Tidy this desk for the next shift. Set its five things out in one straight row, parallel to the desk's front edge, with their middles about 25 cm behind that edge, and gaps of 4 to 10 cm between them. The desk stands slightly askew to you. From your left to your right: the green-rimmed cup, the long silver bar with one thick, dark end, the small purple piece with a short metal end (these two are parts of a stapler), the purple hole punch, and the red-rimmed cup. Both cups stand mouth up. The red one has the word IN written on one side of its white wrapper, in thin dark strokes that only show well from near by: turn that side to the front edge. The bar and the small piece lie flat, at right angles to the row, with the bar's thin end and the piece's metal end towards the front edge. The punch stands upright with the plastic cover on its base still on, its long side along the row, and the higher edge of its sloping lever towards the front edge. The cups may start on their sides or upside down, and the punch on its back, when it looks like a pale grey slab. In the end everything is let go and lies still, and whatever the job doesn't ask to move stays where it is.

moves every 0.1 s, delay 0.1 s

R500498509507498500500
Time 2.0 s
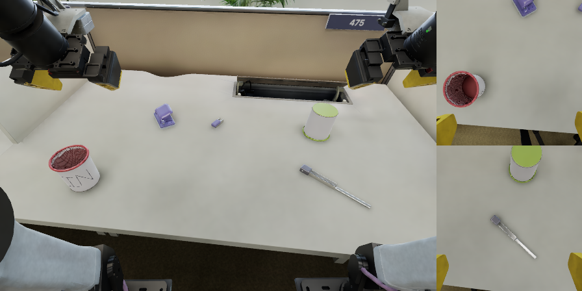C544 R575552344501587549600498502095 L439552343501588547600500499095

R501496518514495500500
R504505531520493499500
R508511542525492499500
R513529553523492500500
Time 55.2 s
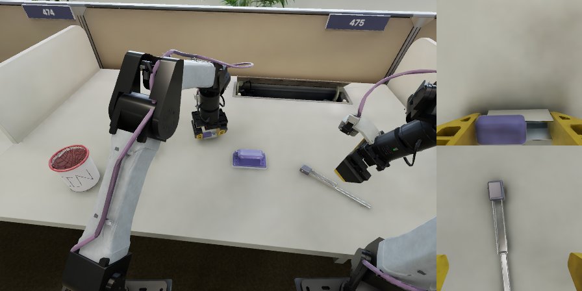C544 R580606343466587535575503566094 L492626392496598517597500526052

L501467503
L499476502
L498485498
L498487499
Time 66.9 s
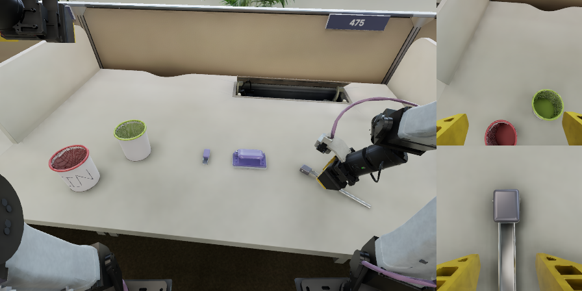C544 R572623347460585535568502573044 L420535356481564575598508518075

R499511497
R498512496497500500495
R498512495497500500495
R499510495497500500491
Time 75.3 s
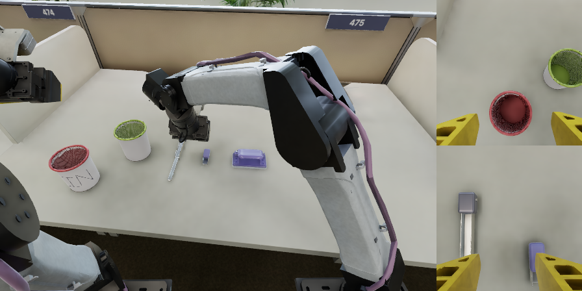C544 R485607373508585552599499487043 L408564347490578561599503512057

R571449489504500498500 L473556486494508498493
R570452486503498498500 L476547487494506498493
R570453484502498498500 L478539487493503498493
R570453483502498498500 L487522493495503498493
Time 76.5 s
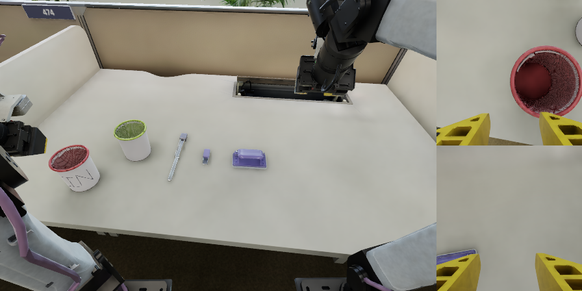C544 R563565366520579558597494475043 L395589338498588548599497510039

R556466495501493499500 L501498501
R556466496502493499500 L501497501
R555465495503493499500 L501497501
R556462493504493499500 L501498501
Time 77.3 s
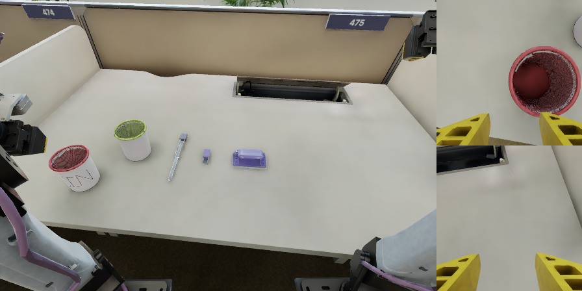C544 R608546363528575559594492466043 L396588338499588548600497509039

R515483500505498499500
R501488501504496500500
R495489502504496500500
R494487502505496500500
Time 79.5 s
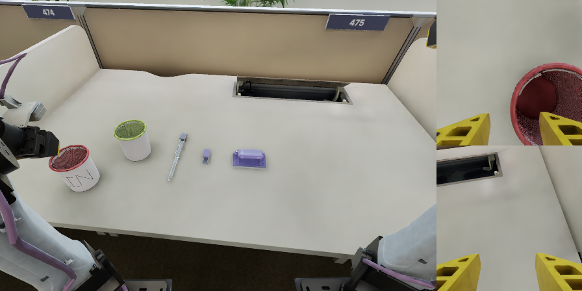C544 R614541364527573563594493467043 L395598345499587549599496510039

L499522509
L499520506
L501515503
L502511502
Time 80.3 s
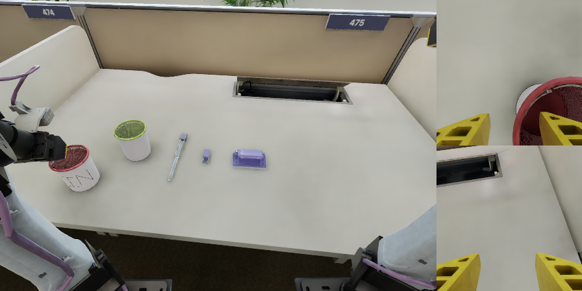C544 R614541363528572563594493467043 L394603348498586550600497509038

L502509499497500500490
L501506499498500500490
L499503499499499500490
L499500499500499500490
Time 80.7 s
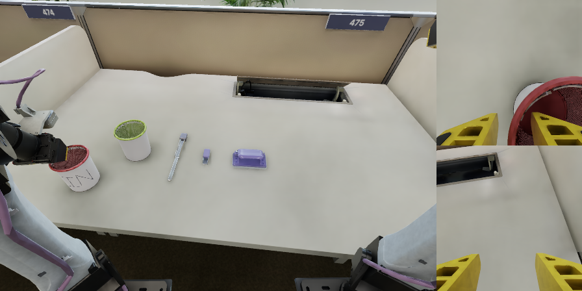C544 R614541363528572563594493467043 L395606348499587548600497509025

L500500499500500500490
L500500499500500500491
L500499499500500500493
L500499500500500500494
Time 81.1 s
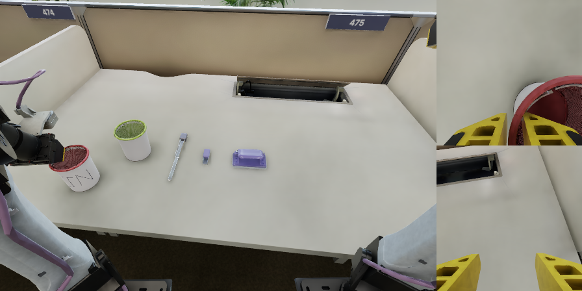C544 R614541363528573563594493467043 L395606348498588548599497509010

L500499500500500500495
L500499500500500500495
L500499500500500500495
L501487498500500500505
L502475497
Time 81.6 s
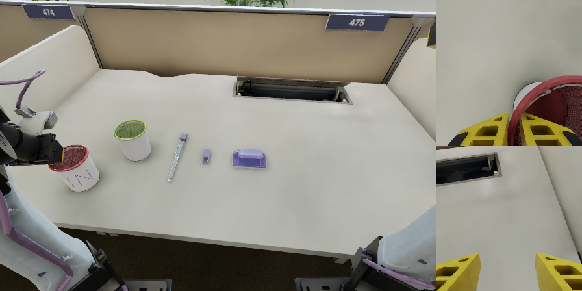C544 R614541363528573563594493467043 L395606348498588548599497510008

L501468498
L499461502
L498467502503500502500
L500477501
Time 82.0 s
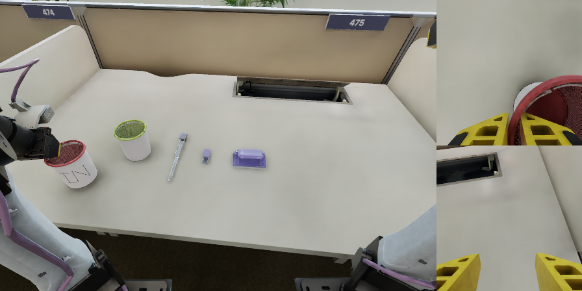C544 R614541363528573563594493467043 L395601348499588547599496510008

L502485499
L501487500
L500487501
L499486501
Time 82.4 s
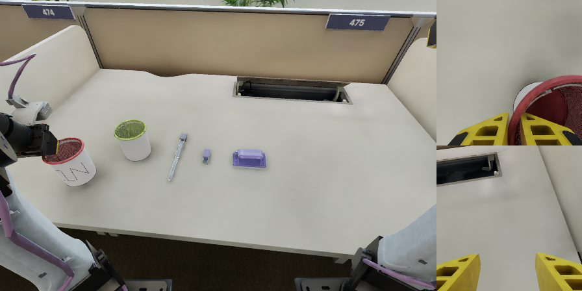C544 R614541363528573563594493467043 L395599348500589546599495510008

L498487502502500502500
L498489502
L499494502
hold
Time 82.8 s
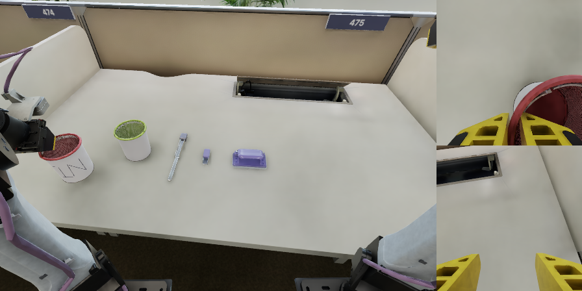C544 R614541363528573563594493467043 L394596348498588548599497510008

hold
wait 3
L511502493498500498500
L522504487496499496500
L542496481495500496500
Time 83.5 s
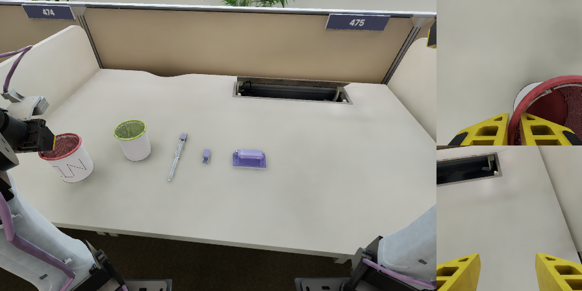C544 R614541363528573563594493467043 L395595348498588548599497510008

L558489477494501496500
L569482476495502497500
L571480475495501497500
L569478479496501498500
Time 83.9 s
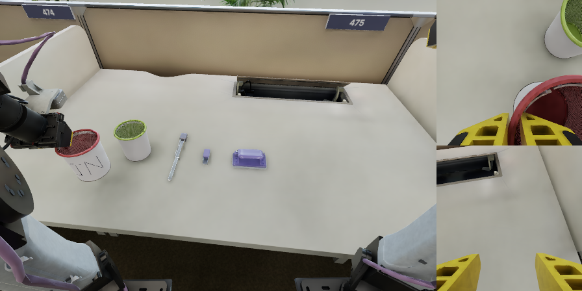C544 R614541363528573563594493467043 L413588344500588548600497505008

L565477484497500499500
L562482488498499499500
L558484490498497500500
L556491496496497500500
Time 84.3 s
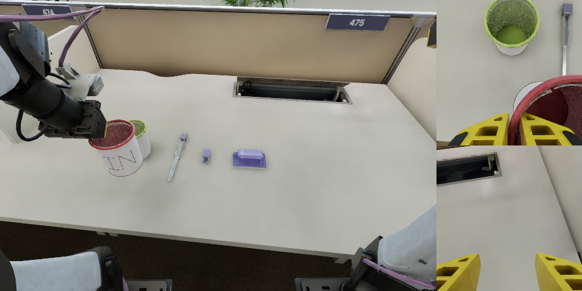C544 R614541363528573563594493467043 L437578341504587549600497497008

L553498502495496501500
L554500506496496501500
L556500508498496501500
L561497512502497501500
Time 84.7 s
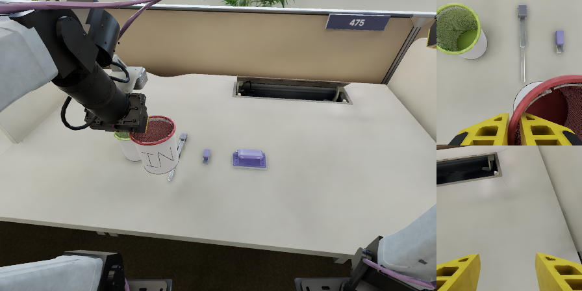C544 R614541363528573563594493467043 L460575341508589546599497490008

L566494517504498500500
L571498520504499500500
L575502522505500499500
L577508523504501500500
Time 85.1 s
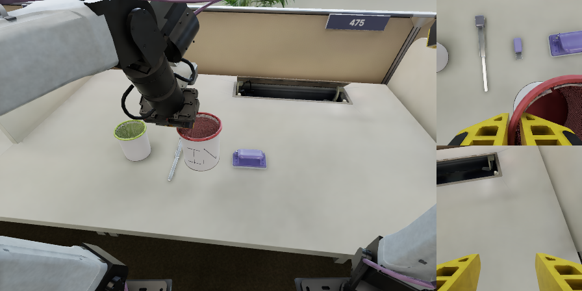C544 R614541363528573563594493467043 L484574343511589545598497481008

L578512524504502500500
L577516527504502500500
L577519527504503500500
L574523527503503500500
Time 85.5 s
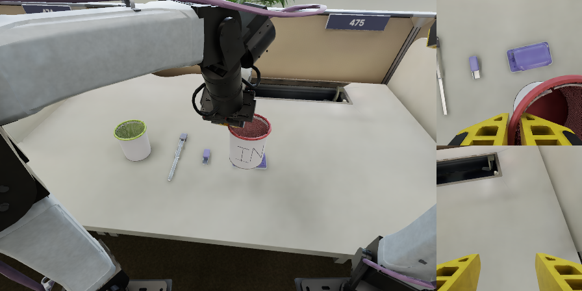C544 R614541363528573563594493467043 L510578348515589543596497474008

L573526528503504500500
L567532526502505502500
L563538523500506505500
L558540522501505505500
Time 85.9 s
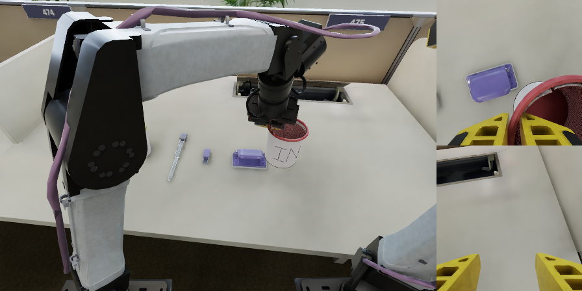C544 R614541363528573563594493467043 L534586356518589542594496467008

L555541522501505505500
L547530522503503501500
L544517524506502497500
L526523517505501499500
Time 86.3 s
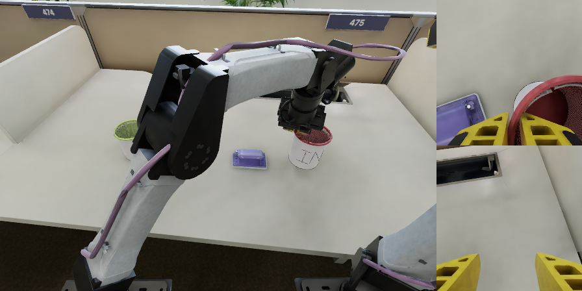C544 R614541363528573563594493467043 L553595363521589541593496462008

L514532510503501501500
L503538503501501504500
L498540500500501506500
L499531500500501505500
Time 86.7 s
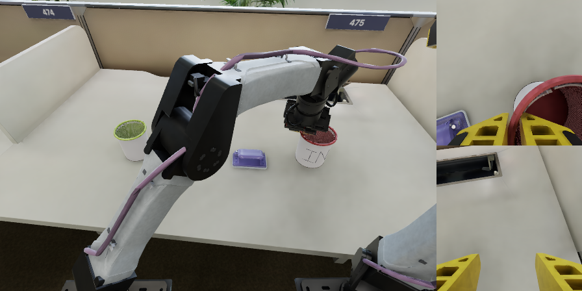C544 R614541363528573563594493467043 L557599366523587543592495462008

L501521502501501503500
L503516504502501503500
L502517503502501503500
L501517502501501503500
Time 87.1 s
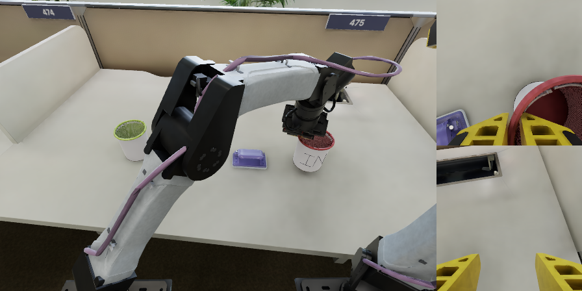C544 R614541363528573563594493467043 L556602366522588542592495462008

L501517502501500503500
L500517501501500504500
L499515501501500504500
L499509500
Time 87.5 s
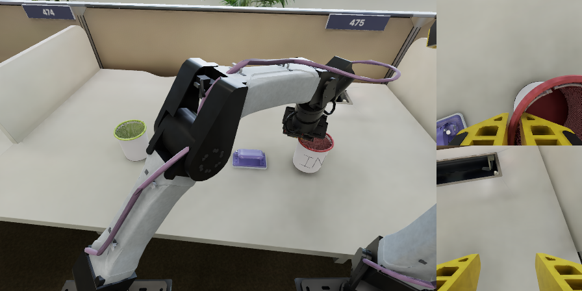C544 R614541363528573563594493467043 L557604366521588543592497461008

L499502501
L500498501
L500498501
hold
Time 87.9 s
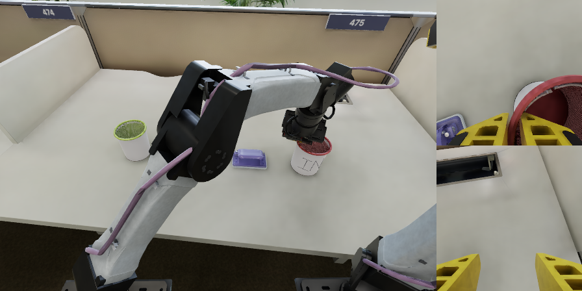C544 R614541363528573563594493467043 L557606366519588544592499461008

hold
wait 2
L500499500499500499524
L500499500499500499524
L500498500500500499515
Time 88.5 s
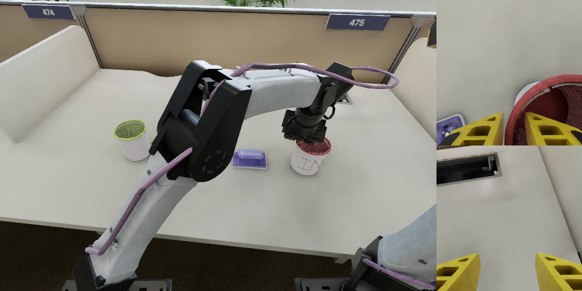C544 R614541363528573563594493467043 L557606366519588544592499461031

hold
hold
hold
L496482496
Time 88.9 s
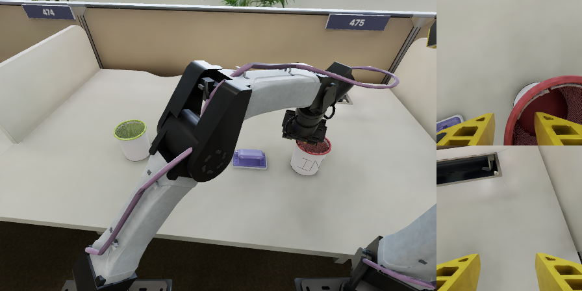C544 R614541363528573563594493467043 L557606366520588544592499461031

L492464492
L486455489499499500500
L482447488499498500500
L469439488501498497540
L457437489503496495540
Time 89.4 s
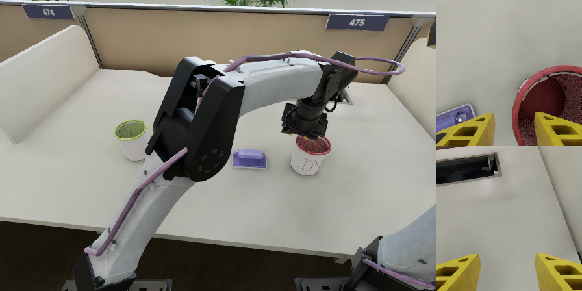C544 R614541363528573563594493467043 L554599364518589543592500461041

L439445483501496497540
L426454484499495499524
L421465484498495501513
L420473481496496502500
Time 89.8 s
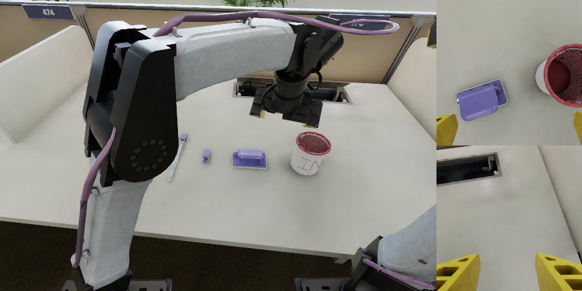C544 R614541363528573563594493467043 L536582359519587545594497466093

L421476479496496503500
L421476479496496502500
L421476479497496502500
L420477478497496502500
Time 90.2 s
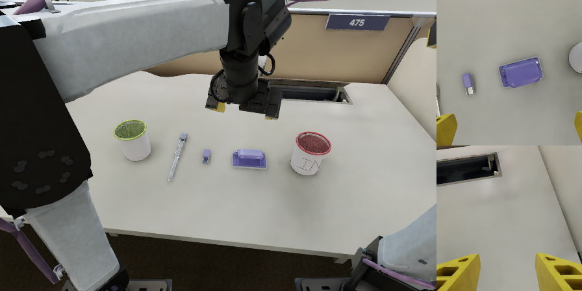C544 R614541363528573563594493467043 L508573353515588545596497474094

L421478477497497502500
L423480476497498502500
L426476478498499502500
L430471479500499501500
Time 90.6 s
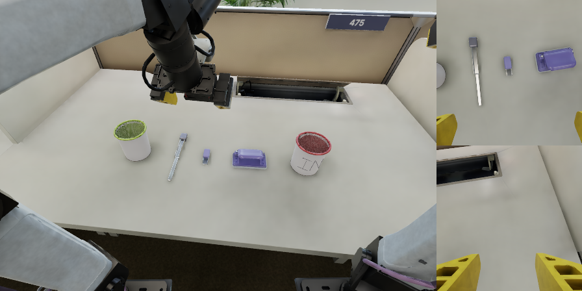C544 R614541363528573563594493467043 L486565350512588547598497481094

L434475481499500501500
L437478482498501501500
L440483485497501501500
L442487487496500500500
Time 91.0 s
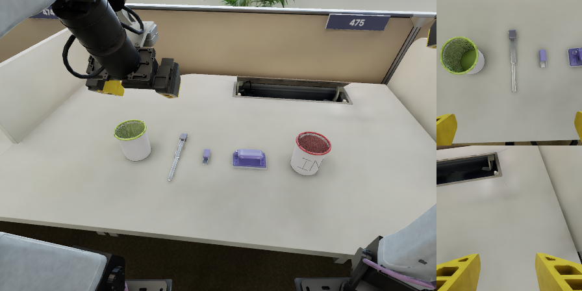C544 R614541363528573563594493467043 L461557346506588548599498490094

L448487490498499501500
L453487494499497501500
L470493496499498500500
L482498496499499499500
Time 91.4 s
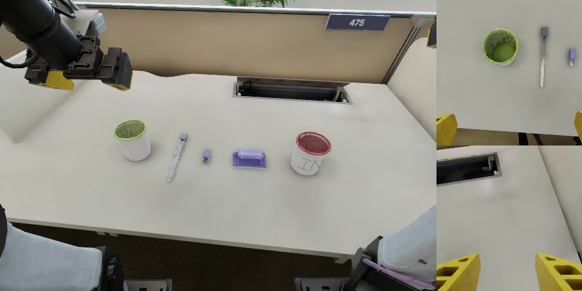C544 R614541363528573563594493467043 L440552345500588548600501500094

L495500495
L500499495
L502499496
L502499496
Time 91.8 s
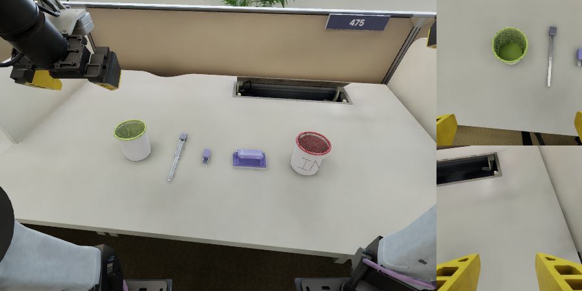C544 R614541363528573563594493467043 L438552344500588548600501500094

L502499497
L502499497
L502499497
L501498498
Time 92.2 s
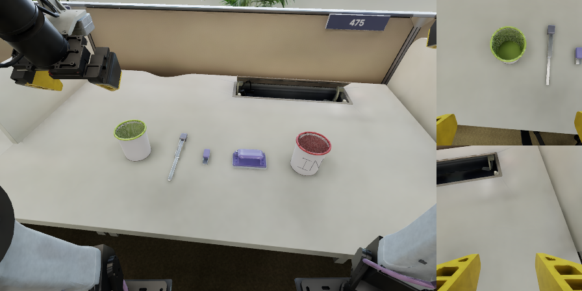C544 R614541363528573563594493467043 L438553344501588547600500499094

L500498499
L500498500
hold
hold
